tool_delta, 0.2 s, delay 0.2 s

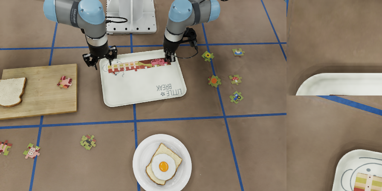R -140 762 489, 0 100 0, 93 0 37, 62. L 159 811 563, 0 100 0, 19 0 -98, 0. Camera 828, 5 91 41, 100 -5 0

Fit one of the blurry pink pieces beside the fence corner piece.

R475423498500500449499
